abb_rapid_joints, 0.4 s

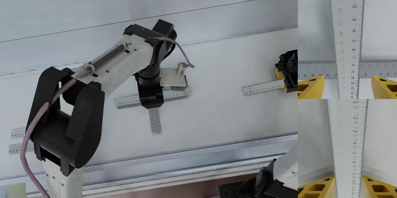R joints -29 111 70 -51 0 58, 293 -393 15, -3 2 -100, -100 -5 3, 27. L joints -37 122 92 -62 1 54, 316 -2 38, -3 2 -100, -100 1 3, 53. Camera 9 -3 717, 39 2 -92, -14 -99 -8
T_ROB_R: MoveAbsJ [-28.8,111.3,70.1,-50.7,0.3,58.4], vmax, fine, tool0;
T_ROB_R: g_MoveTo 27.1;
T_ROB_L: MoveAbsJ [-36.6,122.3,92.1,-62.1,0.7,53.7], vmax, fine, tool0;
T_ROB_L: g_MoveTo 53.0;

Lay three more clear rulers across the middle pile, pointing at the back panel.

T_ROB_R: MoveAbsJ [-26.9,107.5,74.5,-57.8,0.4,59.9], vmax, fine, tool0;
T_ROB_R: g_MoveTo 21.6;
T_ROB_L: MoveAbsJ [-34.4,117.5,90.9,-64.7,0.6,56.3], vmax, fine, tool0;
T_ROB_L: g_MoveTo 48.1;
